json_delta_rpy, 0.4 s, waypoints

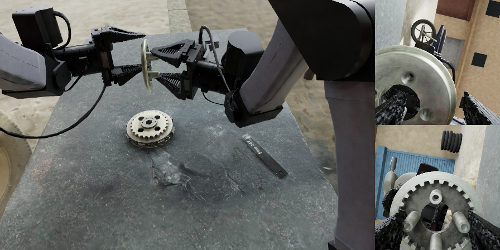R 440 20 153, 43 90 6, 14 0 -99, 67. L 445 51 185, 27 -96 -6, 20 0 98, 62. Camera -43 -6 444, 71 -5 -70, -9 -100 -3

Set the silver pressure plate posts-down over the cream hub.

{"right": {"position": {"x": -0.2, "y": 0.3, "z": -1.4}, "rotation": {"roll": 0.2, "pitch": -0.1, "yaw": 0.3}, "grip": 0.28}, "left": {"position": {"x": 0.8, "y": 0.4, "z": 1.2}, "rotation": {"roll": -0.2, "pitch": -0.4, "yaw": -0.3}, "grip": 0.00}}
